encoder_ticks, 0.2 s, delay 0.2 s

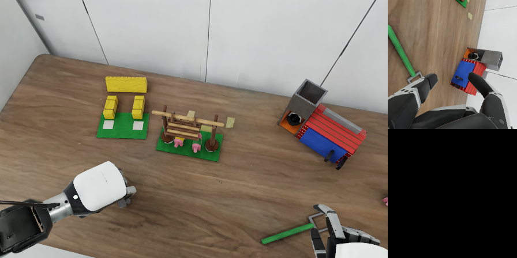R joints 24 -30 6 -42 -62 15 -6, 328 -259 174, 73 19 -65, 64 15 76, 45, tips -10 122 180, -8 188 174, -12 129 110, -34 125 105, -51 127 109. L joints -5 51 -26 -44 56 -1 -39, 308 178 69, 3 -2 -100, 50 -87 4, 15, tips 51 139 168, 47 175 162, 41 132 105, 62 129 97, 78 128 96. Camera 169 -42 764, 46 10 -88, 22 -98 0
2319,1712,2112,1567,1339,2221,1976,45,-10,122,180,-8,188,174,-12,129,110,-34,125,105,-51,127,109,1995,2631,1752,1546,2683,2036,1607,15,51,139,168,47,175,162,41,132,105,62,129,97,78,128,96

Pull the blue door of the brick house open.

2319,1712,2112,1567,1339,2221,1976,50,-10,122,180,-8,188,174,-12,129,110,-34,125,105,-51,127,109,1994,2631,1752,1534,2683,2040,1597,42,54,129,170,49,184,164,41,132,105,62,129,97,78,128,96
